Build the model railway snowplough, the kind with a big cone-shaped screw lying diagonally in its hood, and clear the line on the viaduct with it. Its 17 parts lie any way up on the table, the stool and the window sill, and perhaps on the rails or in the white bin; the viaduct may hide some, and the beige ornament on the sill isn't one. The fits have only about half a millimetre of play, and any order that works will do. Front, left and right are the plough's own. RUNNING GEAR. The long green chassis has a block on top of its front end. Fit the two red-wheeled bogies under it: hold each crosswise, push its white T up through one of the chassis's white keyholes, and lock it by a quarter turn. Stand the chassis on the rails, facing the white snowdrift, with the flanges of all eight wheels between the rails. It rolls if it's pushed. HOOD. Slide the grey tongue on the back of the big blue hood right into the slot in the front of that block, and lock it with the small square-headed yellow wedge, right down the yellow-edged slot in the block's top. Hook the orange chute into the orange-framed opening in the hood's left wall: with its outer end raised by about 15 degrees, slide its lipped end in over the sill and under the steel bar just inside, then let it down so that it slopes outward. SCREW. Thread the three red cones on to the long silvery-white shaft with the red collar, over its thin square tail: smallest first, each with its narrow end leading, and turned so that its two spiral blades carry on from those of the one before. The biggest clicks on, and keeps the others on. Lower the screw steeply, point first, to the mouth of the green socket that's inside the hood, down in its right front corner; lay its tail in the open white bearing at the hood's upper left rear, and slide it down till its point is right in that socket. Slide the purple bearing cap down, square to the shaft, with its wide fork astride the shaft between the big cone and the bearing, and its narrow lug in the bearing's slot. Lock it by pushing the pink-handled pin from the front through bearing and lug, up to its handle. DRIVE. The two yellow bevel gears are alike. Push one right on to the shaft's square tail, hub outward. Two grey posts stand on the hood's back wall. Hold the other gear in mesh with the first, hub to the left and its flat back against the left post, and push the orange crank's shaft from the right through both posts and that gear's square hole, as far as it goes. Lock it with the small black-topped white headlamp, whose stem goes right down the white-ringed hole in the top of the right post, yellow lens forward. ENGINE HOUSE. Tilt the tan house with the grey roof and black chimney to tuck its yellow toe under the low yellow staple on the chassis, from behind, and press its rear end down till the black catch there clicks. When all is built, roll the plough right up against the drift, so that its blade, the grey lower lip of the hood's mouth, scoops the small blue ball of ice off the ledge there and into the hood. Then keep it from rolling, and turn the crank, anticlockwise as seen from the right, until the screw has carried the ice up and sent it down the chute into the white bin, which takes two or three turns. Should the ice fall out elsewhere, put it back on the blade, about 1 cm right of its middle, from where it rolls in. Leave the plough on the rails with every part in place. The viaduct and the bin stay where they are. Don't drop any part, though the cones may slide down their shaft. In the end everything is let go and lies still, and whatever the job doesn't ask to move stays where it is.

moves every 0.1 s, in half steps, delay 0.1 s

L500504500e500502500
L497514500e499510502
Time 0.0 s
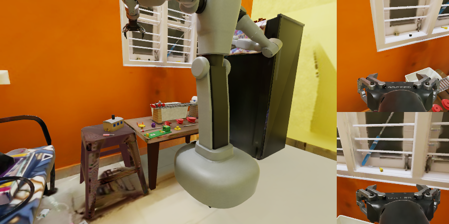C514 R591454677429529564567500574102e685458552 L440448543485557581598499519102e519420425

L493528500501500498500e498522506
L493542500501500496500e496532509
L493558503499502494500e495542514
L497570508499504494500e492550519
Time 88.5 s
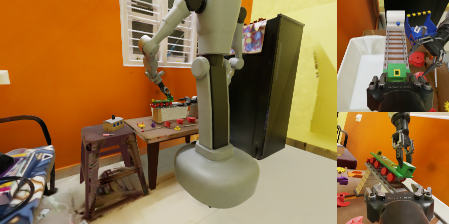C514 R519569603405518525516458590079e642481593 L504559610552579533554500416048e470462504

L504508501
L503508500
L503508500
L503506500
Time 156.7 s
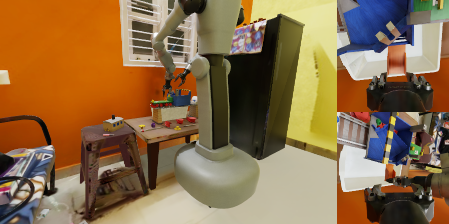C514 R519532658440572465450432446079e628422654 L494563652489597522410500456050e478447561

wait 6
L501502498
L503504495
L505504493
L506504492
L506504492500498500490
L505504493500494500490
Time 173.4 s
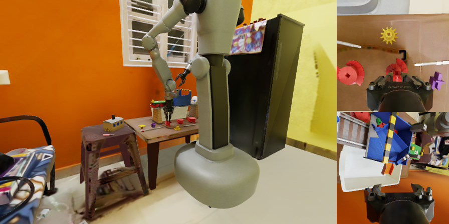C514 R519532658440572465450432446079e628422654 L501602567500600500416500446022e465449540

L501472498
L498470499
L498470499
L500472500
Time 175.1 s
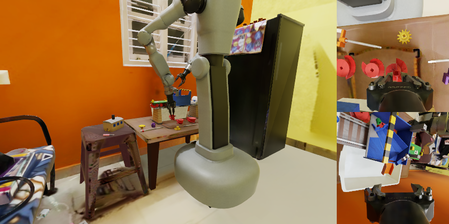C514 R519532658440572465450432446079e628422654 L511590575519598510416522451022e458442534

L577442540519506460490e484490464
L577426543519506457490e483488461
L574412538520508455490e483486458
L567398533523508455490e484484457
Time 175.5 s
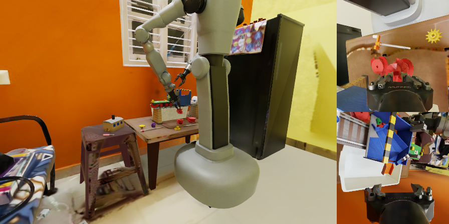C514 R519532658440572465450432446079e628422654 L527577583548585522425553460022e454439527

L560388523520508455490e484482457
L553380516518508454490e486484458
L541374512519508457490e487482459
L528378503516506460490e489482457
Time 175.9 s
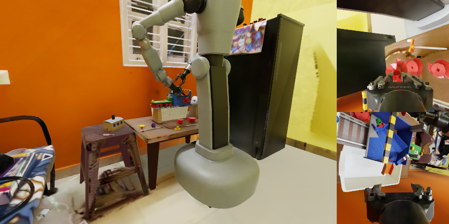C514 R519532658440572465450432446079e628422654 L539553588575560529446580474022e451436518

L521380498514506463490e491484461
L515386493512506467490e493484465
L507394493509506470490e495486469
L503410490509506474490e496488475
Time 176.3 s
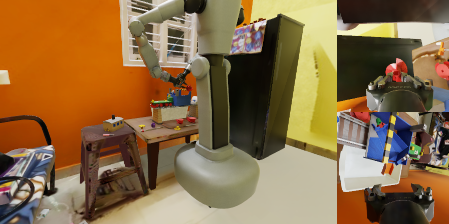C514 R519532658440572465450432446079e628422654 L542528587589536530468593485022e449432510

L499428492507504480490e498490479
L499448492503502485490e497494483
L501468496503502490490e499496492
L502488497e500500497
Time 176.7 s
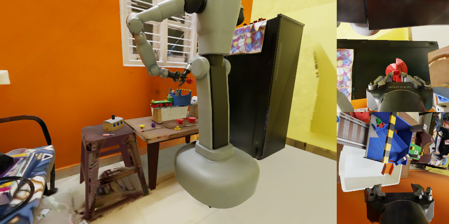C514 R519532658440572465450432446079e628422654 L542515586593522529480597490022e448430506

hold
hold
hold
hold
R517496476496502509474
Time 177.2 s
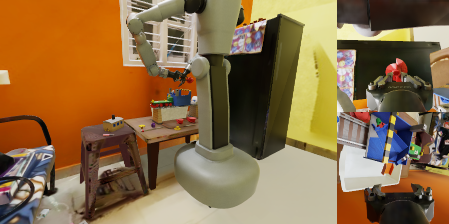C514 R519532658440572465450432446079e629422653 L542514585594521528481598490022e448430506

R535492451493504520474
R548498446490506520482
R545496441490504520495
R543492437491504523500e562506483
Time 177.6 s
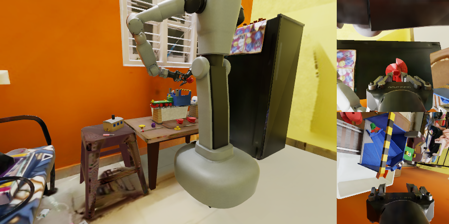C514 R524530651430562465458424451054e639423652 L542514585594521528481598490022e448430506

R542494441492504521500
R547500440492504519500
R546494439491504523500
R543498443490504520500
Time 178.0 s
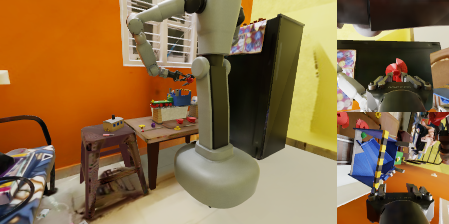C514 R532527640419547464470415456053e650425648 L542514585594521528481598490022e448430506

R545500444492504519500
R545494441491504523500
R545498444490504520500
R546500442492506519500
